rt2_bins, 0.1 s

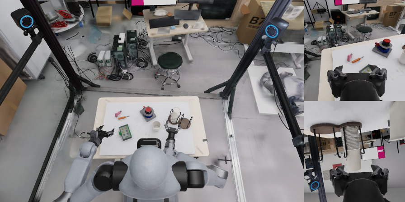R 491 -189 156, 98 -19 -4, 20 97 14, 89. L 413 321 191, 78 -23 -59, -27 -96 2, 90. Camera -157 -11 1459, 54 0 -84, -1 -100 0

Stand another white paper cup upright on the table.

0 129 126 128 121 123 128 0 128 128 128 128 128 128 0
